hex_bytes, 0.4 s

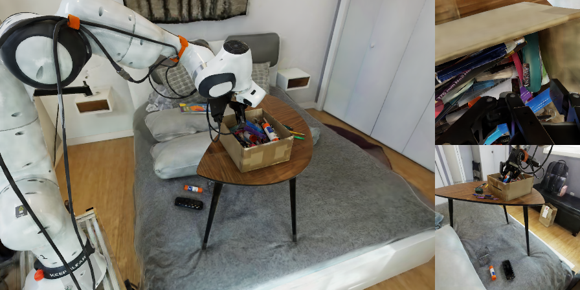R 84 460 789, 10 91 39, -14 -38 92, 34. Camera 552, -1 58 81, 100 1 0

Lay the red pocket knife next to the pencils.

8057FB8A380080080096C
